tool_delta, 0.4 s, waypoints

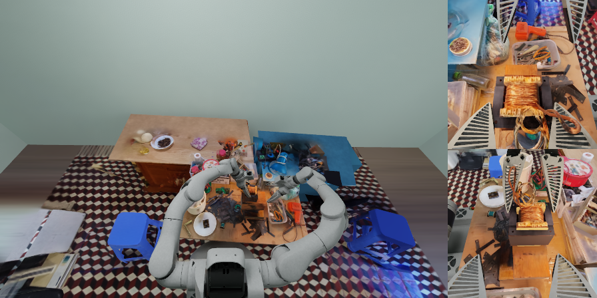R 333 1161 575, -57 82 3, 8 2 100, 119. L 205 1182 614, 46 89 -4, -7 -1 -100, 98. Camera 1460, 1 76 65, 100 -2 0

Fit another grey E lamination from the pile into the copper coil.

R500500500500500500501 L505500504500500500496
